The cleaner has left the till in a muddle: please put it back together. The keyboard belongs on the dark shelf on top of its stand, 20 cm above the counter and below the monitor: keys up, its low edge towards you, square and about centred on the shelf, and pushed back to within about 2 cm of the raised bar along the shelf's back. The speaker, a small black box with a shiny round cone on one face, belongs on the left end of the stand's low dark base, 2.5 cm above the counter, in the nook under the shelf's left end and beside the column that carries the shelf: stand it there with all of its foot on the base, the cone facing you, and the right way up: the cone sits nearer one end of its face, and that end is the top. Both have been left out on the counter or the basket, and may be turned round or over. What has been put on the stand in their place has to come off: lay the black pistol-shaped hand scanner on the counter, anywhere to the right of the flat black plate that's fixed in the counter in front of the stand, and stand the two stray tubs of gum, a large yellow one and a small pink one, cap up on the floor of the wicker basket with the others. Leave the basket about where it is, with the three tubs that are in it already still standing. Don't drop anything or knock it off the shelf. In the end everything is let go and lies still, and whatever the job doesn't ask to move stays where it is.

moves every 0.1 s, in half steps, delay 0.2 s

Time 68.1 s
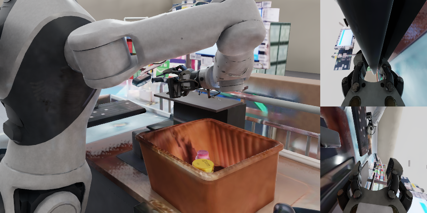C516 R498552503418519554486402514074e534501401 L422591547586507449495600505025e329539529

L511470432496524499490
L511468435496522499490
L521464436499524496490
L529458436500526494490
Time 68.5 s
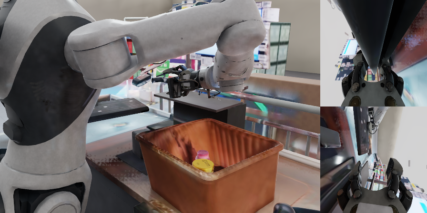C516 R498552503418519554486402514074e534501401 L425584534577505436497600503025e330535532

L549450456506524489490e523512520
L562450474510520487490e533528521
L569456495511514486490
L569460509513508484490
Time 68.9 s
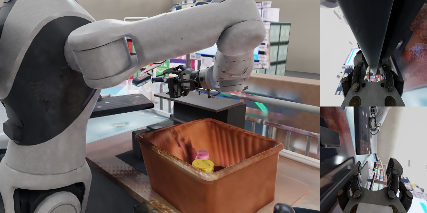C516 R498552503418519554486402514074e534501401 L431577525566503425501600506025e332536534

L564468515511504486490
L562468514506502489490
L565466508500502492490e545518522
L552472507500500492490e536504524
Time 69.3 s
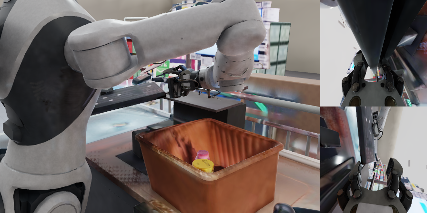C516 R498552503418519554486402514074e534501401 L444570527562504422510599513025e340544537

L554470502491494497490
L561466495482490502490
L562460485473488502490
L558460481466488503490
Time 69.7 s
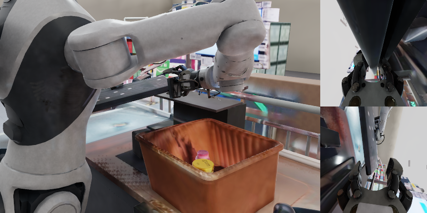C516 R498552503418519554486402514074e534501401 L457563527565498424512599508025e347547539

L544470481472490503490
L532478484480492503490
L517490491489496503490
L506498494
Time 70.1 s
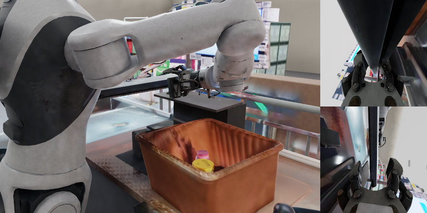C516 R498552503418519554486402514074e534501401 L466556525571486431509599490025e349551538

L501502496
hold
hold
hold
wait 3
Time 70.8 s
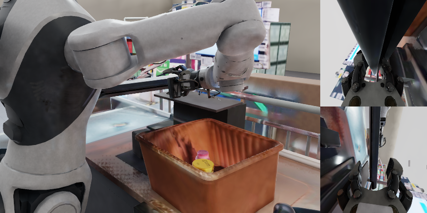C516 R498552503418519554486402514074e534501401 L467556524572485432509599488025e349551538

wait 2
R490502507
R477504514
R461510523
R454512524500498503500
R459512519
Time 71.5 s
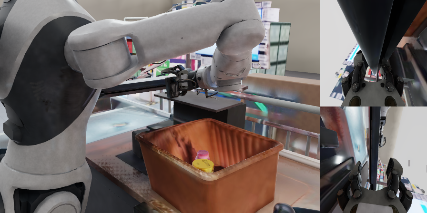C516 R495552506419519555486402513074e534501403 L467556524572485432509599488025e349551538

R468510516
R472508514
R475506512
R479506510
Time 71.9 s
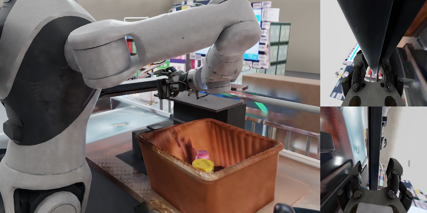C516 R488554510418518554487402513074e534502407 L467556524572485432509599488025e349551538

R483506509
R489504503
R492502503
R490504504
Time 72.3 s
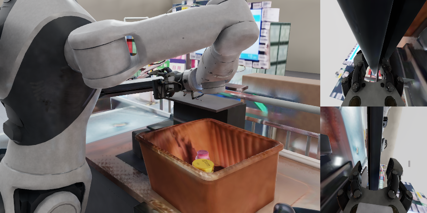C516 R485555512418518554487402513074e533502410 L467556524572485432509599488025e349551538

R489504506
R489504503
R490504504
R493502501500498500460
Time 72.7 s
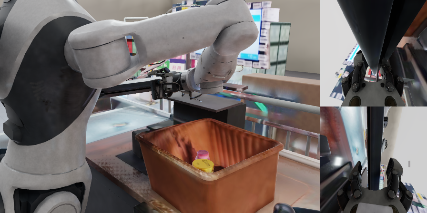C516 R484555513418518554487402513074e533502411 L467556524572485432509599488025e349551538

R497502500500500500460
R500502500500500500460
R499502499500500500460
R499500499500500500463
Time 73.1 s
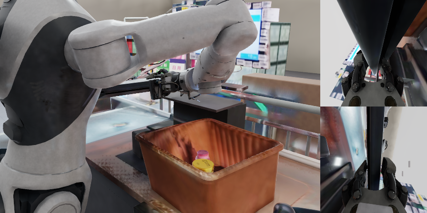C516 R483555513418518554487402513040e533502411 L467556524572485432509599488025e349551538

R499500499500500500463
R499500499500500500463
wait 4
L500500500500500500514
L500500500500500500514
L500500500500500500511
